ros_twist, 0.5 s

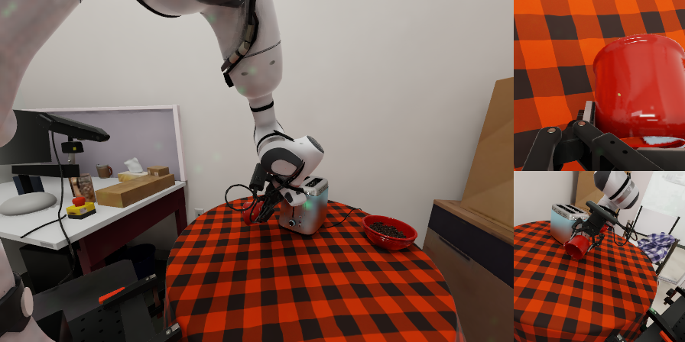R 582 124 95, -9 58 -81, 78 55 31, 85. Camera 139 -330 422, 67 70 -25, 72 -69 -1

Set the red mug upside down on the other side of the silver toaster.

twist: {linear: {x: 0.063, y: 0.082, z: -0.003}, angular: {x: -0.23, y: -0.53, z: 0.45}}
gripper: {position: 0.045}
